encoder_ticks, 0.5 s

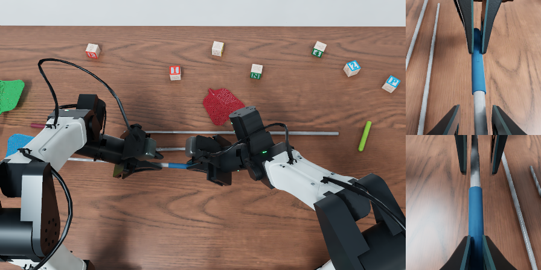R joints 28 97 46 -2 -47 -46, 273 25 108, 4 84 -54, 100 -3 3, 11. L joints -2 102 59 -53 57 95, 278 106 116, -6 -83 -56, -100 6 3, 27. Camera 3 -16 893, 41 2 -91, 1 -100 -2
2364,3150,2574,2023,1516,1526,11,2026,3214,2723,1447,2698,3130,27

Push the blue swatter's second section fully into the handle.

2337,3153,2535,2070,1523,1520,0,2102,3204,2853,1225,2718,3247,63
